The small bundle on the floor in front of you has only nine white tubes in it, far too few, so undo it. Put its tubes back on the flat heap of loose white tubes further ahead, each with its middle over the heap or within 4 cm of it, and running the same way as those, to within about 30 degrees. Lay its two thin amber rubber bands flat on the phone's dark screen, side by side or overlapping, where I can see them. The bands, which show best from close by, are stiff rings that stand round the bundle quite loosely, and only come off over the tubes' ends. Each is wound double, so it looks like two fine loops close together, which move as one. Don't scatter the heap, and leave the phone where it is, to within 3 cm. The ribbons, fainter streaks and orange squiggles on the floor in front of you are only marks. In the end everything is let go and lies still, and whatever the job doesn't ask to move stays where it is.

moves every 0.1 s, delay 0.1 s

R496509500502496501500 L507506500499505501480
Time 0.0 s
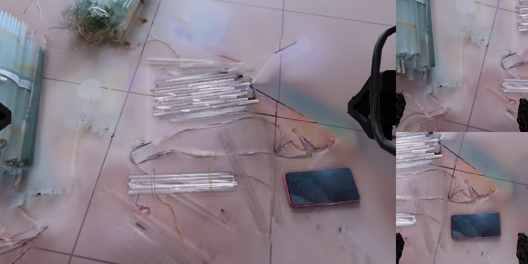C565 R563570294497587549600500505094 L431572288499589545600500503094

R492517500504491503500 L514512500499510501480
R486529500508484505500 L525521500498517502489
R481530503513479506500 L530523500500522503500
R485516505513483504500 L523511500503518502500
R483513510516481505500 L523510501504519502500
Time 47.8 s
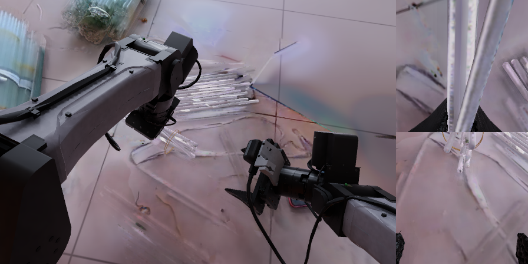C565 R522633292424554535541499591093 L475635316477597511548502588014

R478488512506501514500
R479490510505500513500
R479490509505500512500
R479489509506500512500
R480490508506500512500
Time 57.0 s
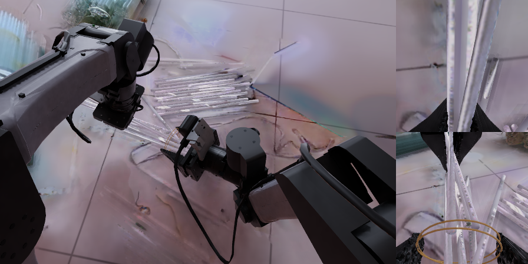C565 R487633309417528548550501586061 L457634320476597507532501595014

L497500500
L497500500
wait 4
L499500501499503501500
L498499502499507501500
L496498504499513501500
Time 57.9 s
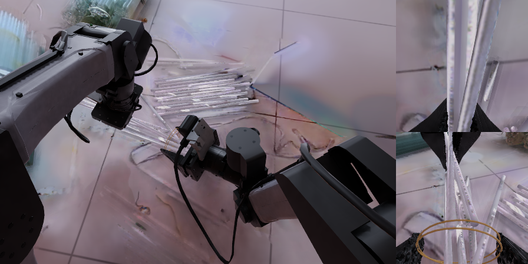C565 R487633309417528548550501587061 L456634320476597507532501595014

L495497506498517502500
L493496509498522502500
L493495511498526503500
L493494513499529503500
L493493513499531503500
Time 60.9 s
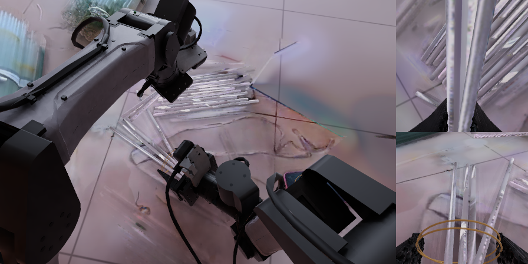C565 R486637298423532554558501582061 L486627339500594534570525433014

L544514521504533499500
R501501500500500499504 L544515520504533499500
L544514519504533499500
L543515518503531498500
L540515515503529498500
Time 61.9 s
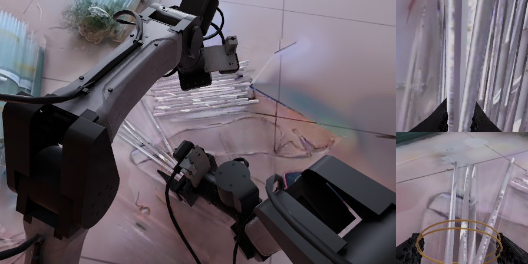C565 R486637298423532554558501582061 L503630349519592535521531407014

L515526497495506499500
L514525496495505499500
L514525496495504499500
R499498500 L514527496495504499500
R499498500 L513530496494504499500
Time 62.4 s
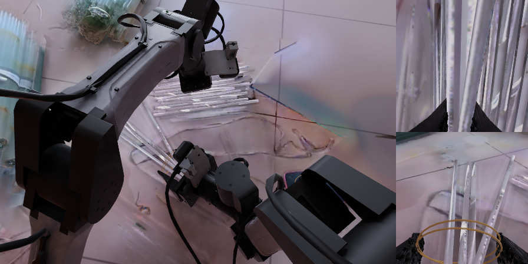C565 R486638297423533554558501582061 L503633349518593533518530406014

R499498500 L513528496494504499500
R500498501 L513525496495504499500
R500498501 L513521497496504498500
R499498500 L513518497496504498500
R499498500 L513518497496504498500
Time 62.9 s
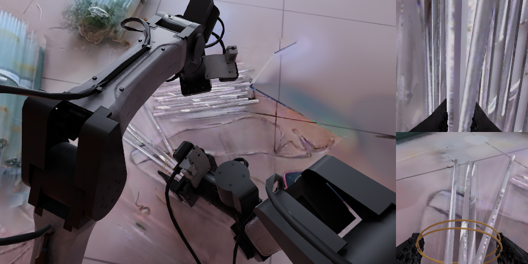C565 R486638297423533554558501582061 L503636348518593531518528406014

R499498500 L513518498496504498500
R500498501 L511517497497503499500
R500498501 L508512496497502499500
R500498501 L504504498
R499498500
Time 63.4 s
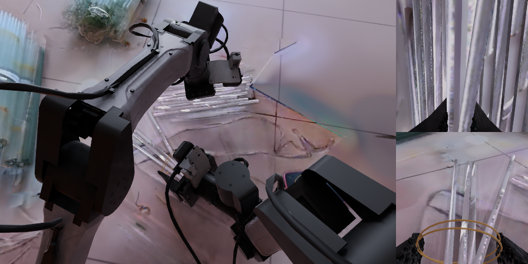C565 R486638297423533554558501582061 L507641347520594528515525404014

R499498500
hold
L498501500
L498501500
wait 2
L499503500
L499506499
L499506499
L499506499
L499506499499500501508
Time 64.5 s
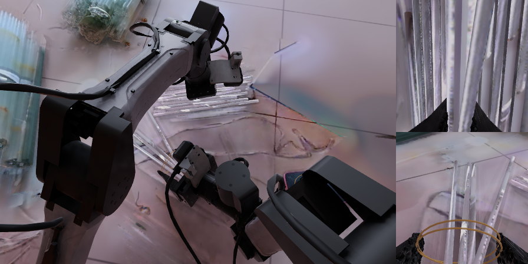C565 R486638298423533554558500582061 L507641347521594527515525404014

L499506499499500501508
L499505499500500501505
L499503500
hold
hold
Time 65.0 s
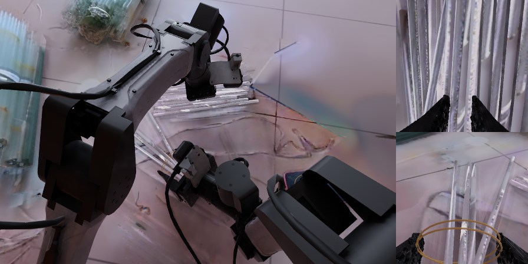C565 R486638298423533554558500582061 L507642347520594527515524404021

hold
hold
L500495502
L501488504503500499500
L501482505504500499500
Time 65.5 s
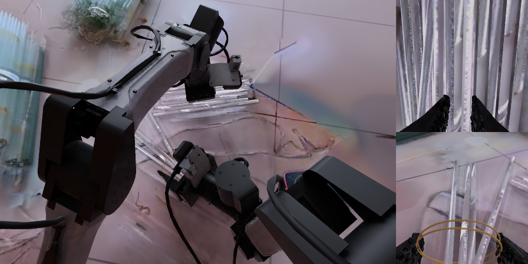C565 R486638298423533554558500582061 L507643347520595526514523404021

L501478506505499498500
L502468507507500497500
L502459507508499497500
L494447501508505496500
L486434496507510496500
L476439486502516497500
L467452478496519498500
L472469478494516499500
L473480470491518500500
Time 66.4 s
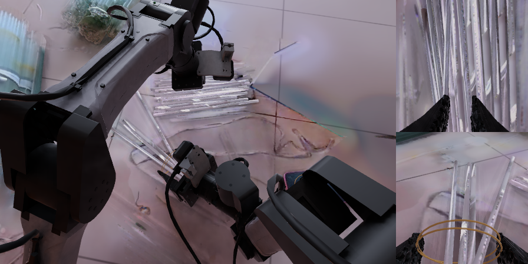C565 R486638298423533554558500582061 L500630346525593526502526403021

L475481464490522500500
L481479468492518500500
L478478463492520500540
L475478459492521500540
L479478463493518499540
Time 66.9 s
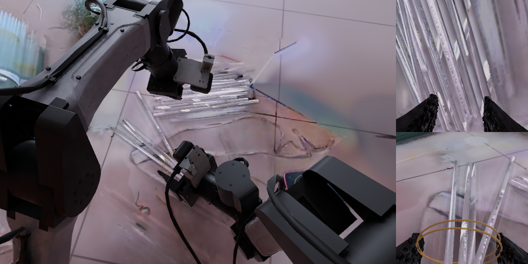C565 R486638298423533554558500582061 L490631337525596510480515403050

L479480460493519499529
L479483457493521500519
L483484459493518500505
L484483461494517500500
L485483464495515499500
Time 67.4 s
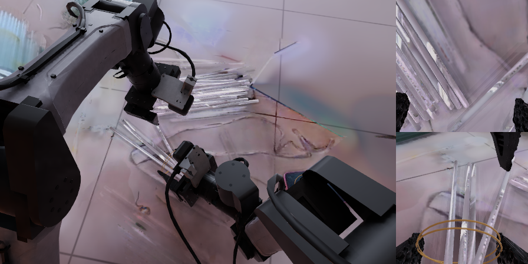C565 R486638298423533554558500582061 L482632326523597497459507409088

L485483464494514499500
L486483468495512499500
L489483474496510499500
L491483475496508499500
L492482477496507500500
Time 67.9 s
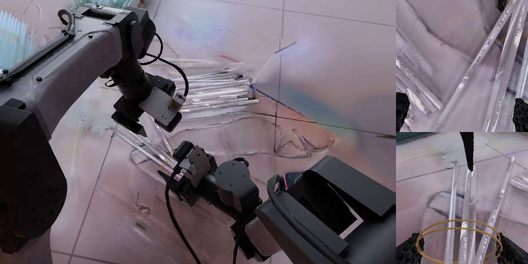C565 R486638298423533554558500582061 L478633319521597490445503417088

L491482477496505500500
L490482477496505500500
L490483477496504500500
L490483478496504501500
L491482480496503501500
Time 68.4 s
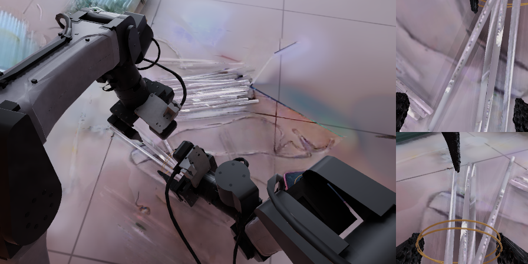C565 R486638298423533554558500582061 L477634315521597487439502421088

L492482483497502501500
L493482484497501501500
L493482484497500501500
L493482485497500501500
L493482485497499501500
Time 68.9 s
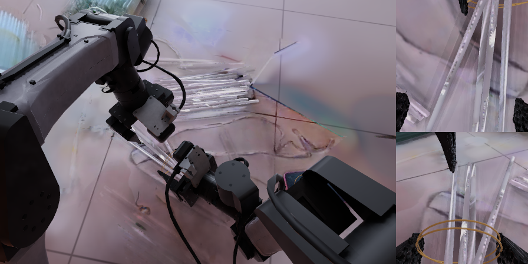C565 R486638298423533554558500582061 L476634314520597486437502423088

L494484487497499501500
L495490489496500501500
L497498491496500501500
L499501495497500501500
hold
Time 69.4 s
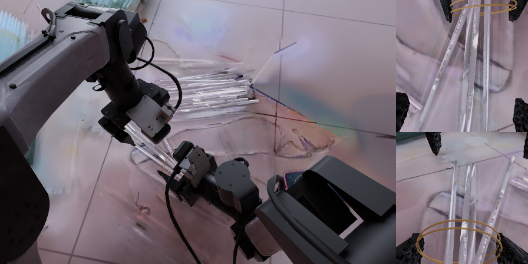C565 R486638298423533554558500582061 L475629311520597484437500422088

L500502501
L501502502
L501502502
L501502502
L501502502
L501502502
L501502502
L501502502
L501502502
L501514504500500500507
L501526505500500500507
L501526505
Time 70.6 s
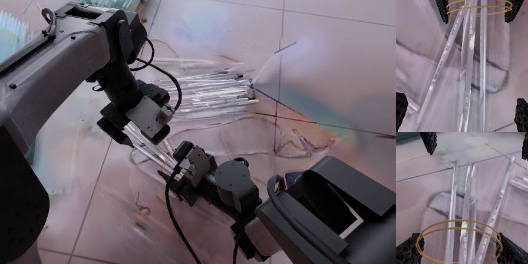C565 R486638298423533554558500582061 L475629310519597483437499422092

L501531504
L501531505
L501525504
L501524504
L501523504
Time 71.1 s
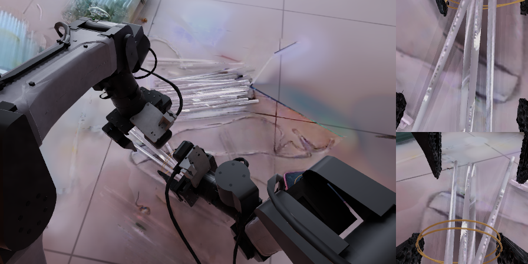C565 R486638298423533554558500582061 L475636311519597483437498423094

L500520503
L500521502
L500521501
L500521501
L500521500
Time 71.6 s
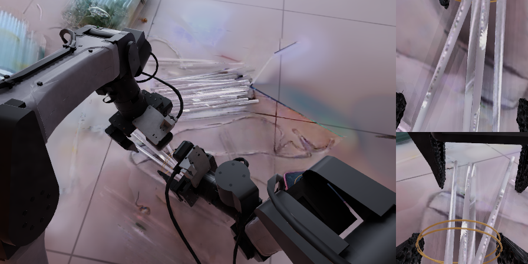C565 R486638298423533554558500582061 L475640312519597483437499423094

L500521500
L500520500
L500519501
L500516501
L500514500
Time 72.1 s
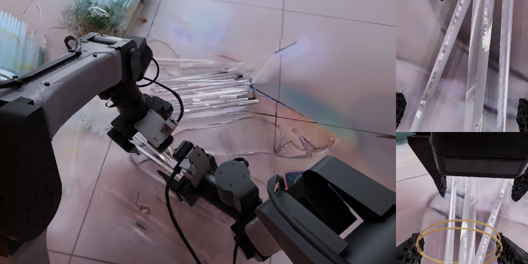C565 R486638298423533554558500582061 L475644312519597483437499423094

L499512499
L499511499
L499511499
L499511499
L499510499
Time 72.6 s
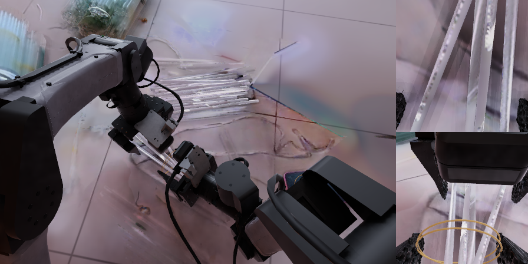C565 R486638298423533554558500582061 L475645312519597484437499423094

L500506499
L500506499
L500506499
L500506499
L499506499
L499506499
L500506499
L499506499
L500506499
L500506499
L500503499
L499500499
L498500497500500500460
L496500495500500500460
L494500491499500500460
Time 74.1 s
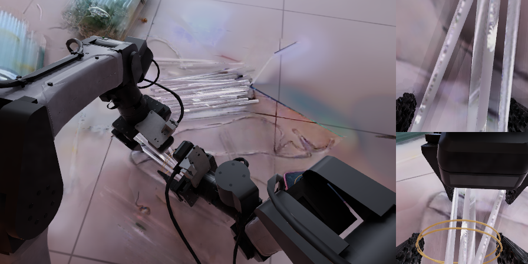C565 R486638298423533554558500582061 L475645312520597484437500422066

L492500489499500500460
L492499489499500501464
L493500489499501501483
L494500491499501501495
L494500492
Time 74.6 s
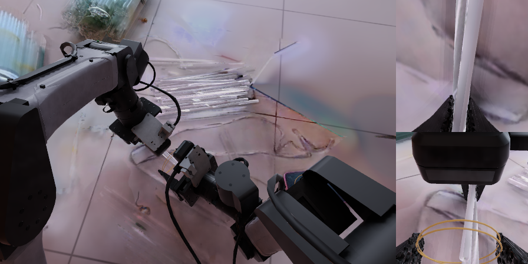C565 R487638298424534555559500581061 L474645311521597485437501422011

L494499492
L494500492
L494500492
L495499492
L494500492
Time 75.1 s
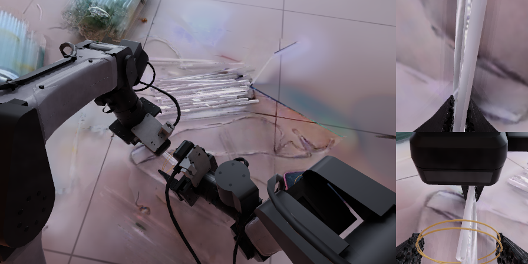C565 R487638298424533555559500581061 L474645311521597485437501422011

L494500492
L494500492
L494500492
L495500492
L495500492
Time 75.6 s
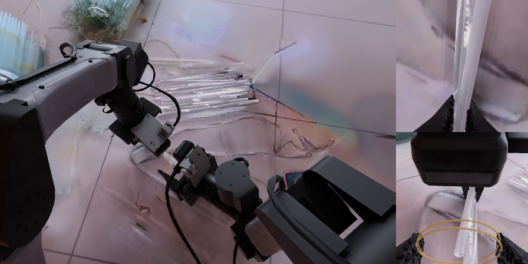C565 R486638298423533555558500581061 L474645311521597485437501422011

L495500492
L495500492
L495500492
L494500492
L494500492
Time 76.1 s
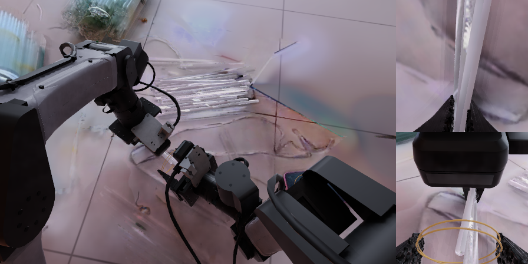C565 R486638298423533555558500581061 L474645311521597485437501422010

L495500492
L495500492
L495499492
L494499492
L494500492
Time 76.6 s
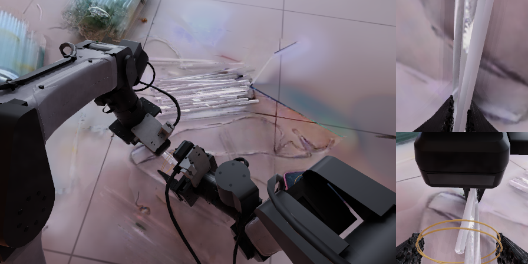C565 R486638298423533555558500582061 L474645311521597485437501422011

L494500492
L494500492
L495500493
L495500493
L496500494
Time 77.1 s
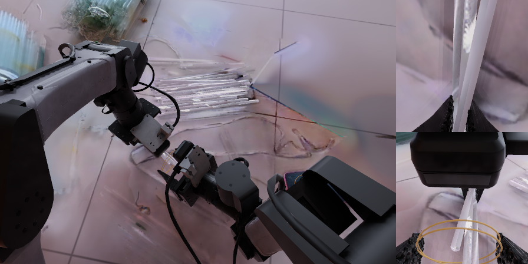C565 R486638298423533555558500582061 L474645310521597485437502422012

L496500494
L496499494
L496499494
L497499494
L497499495
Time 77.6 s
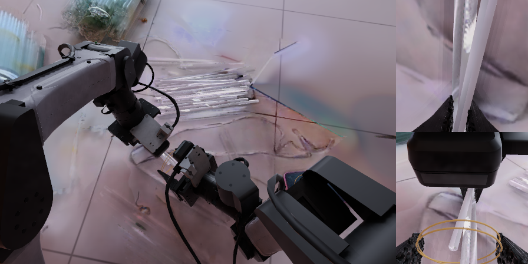C565 R486638298423533555558500582061 L473645310521597485437501422012

L498499495
L499499496
L499499496
L499499496
L499499496499500501495
L499499496499500501495
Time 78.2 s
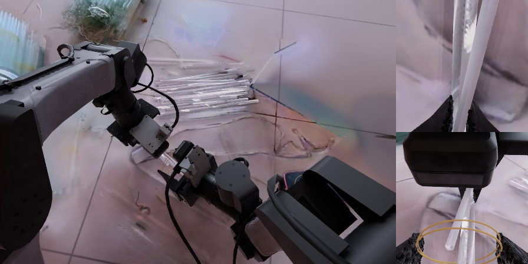C565 R486638298423533555558500582061 L473645310521597484437501422012

L499499497499500501495
L500499498
hold
hold
hold
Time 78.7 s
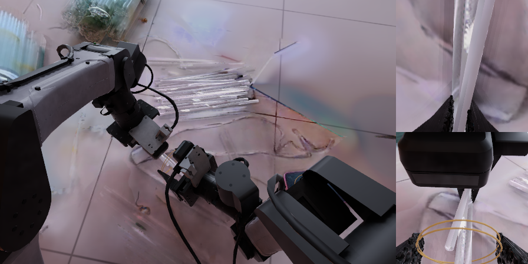C565 R486638298423533555558500582061 L473645309520597484437500423011

hold
hold
L500493499
L501487500
R503499497 L499483502501499499490
R507497495499500498500 L499478508503498498491
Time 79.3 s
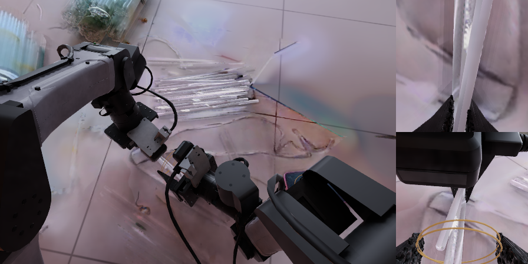C565 R486638297423533554557501582061 L471645306517596480437495423011

R510496492498500497500 L495477515505495497491
R513496489498500496500 L489477518506493497491
R512500491498501496500 L489480519507494497491
R514505491497501495500 L487483522509494499491
R514508491497501495500 L488484523510495499500
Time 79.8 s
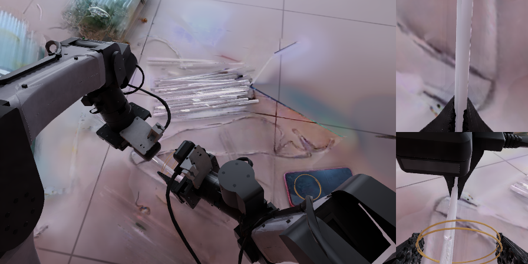C565 R487634296422533553556501583061 L468642305520595476441492420006

R516509491497501495500 L490485523510495499504
R514509492497501495500 L492485523510496499500
R513509492497501495500 L493485523510496499500
R512508491497501495500 L494484522510496498500
R513509491497500495500 L493484523510495498500
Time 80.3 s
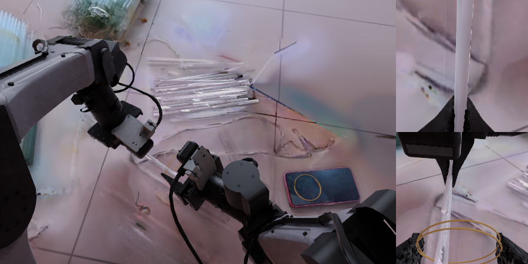C565 R489633295423535553557501582061 L464642305519595477444491418007

R513509491496500495500 L492484524510495498500
R500500500500500500500 L500500500500500500500
R500500500 L500500500500500500500
L502500501
L501499504
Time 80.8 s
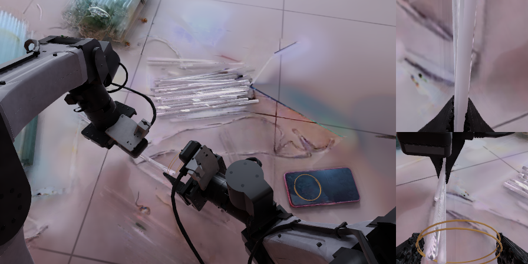C565 R490631295424536554558500582061 L461642305518595476446489417007

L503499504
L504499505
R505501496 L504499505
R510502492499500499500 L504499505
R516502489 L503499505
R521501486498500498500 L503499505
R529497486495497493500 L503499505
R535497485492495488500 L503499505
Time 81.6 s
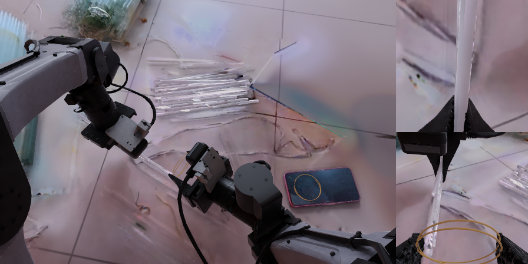C565 R494629294424535555559500581061 L461642304518595476446489417007

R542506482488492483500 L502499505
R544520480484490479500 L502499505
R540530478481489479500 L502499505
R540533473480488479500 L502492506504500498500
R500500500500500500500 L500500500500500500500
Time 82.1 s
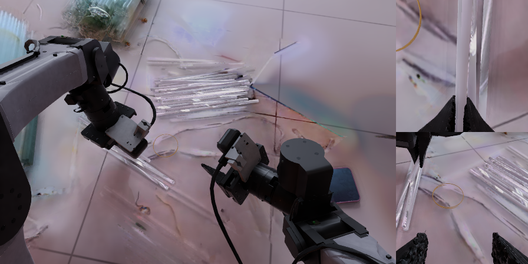C565 R511624296431548554558492581055 L461642304518595476446489417007

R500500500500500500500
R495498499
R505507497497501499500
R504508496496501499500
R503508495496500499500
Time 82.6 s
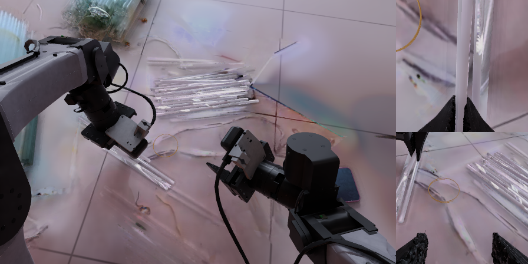C565 R512623297431548554557489582055 L461642304518595476446489417007

R503508495496500499500
R503508495496500499500 L500489503503500499500
R502508495496500499500 L500479505507500499500
R501507495496500499500 L504468509510499498500
R501506495497500499500 L507459513514498498500
R501505496 L517464522514493498500
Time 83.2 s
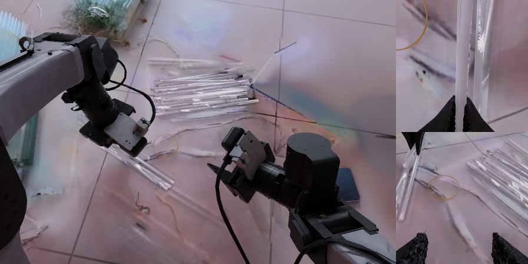C565 R513624297432549554557491581055 L461638305519596480446493416007

R500503498 L526474530512488499500
R500502498 L531483533510487498500
L534487537510485498500
L534492540510483498500
L534496542509482498500
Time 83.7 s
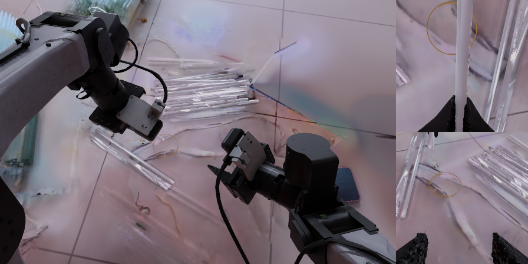C565 R513624296432550553557492582055 L470629313520598494456503410007

L537500543509481499500
L537501544509481499500
L536500544510481499500
L536501544511480500500
L536501543511480500500
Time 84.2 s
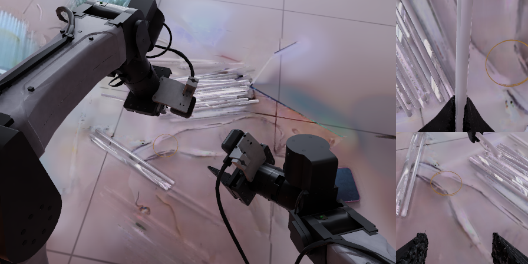C565 R513625296432551553557492582055 L484628324521598504473510404007

L537502543511480500500
L539503542511480500500
L539504542512479500500
L539504541512479500500
L539504541513479500500
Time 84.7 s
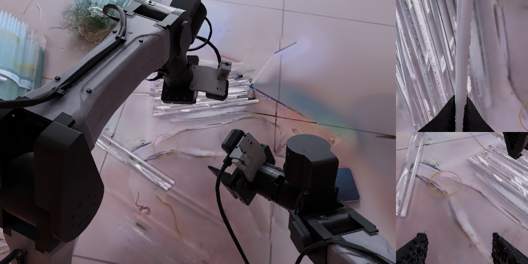C565 R513625296432551553557492581055 L499629333518597515492517402007

L537504541513480500500
L530503536511482500500
L522508529508485501500
L513514521505488502500
L505514514503491502500
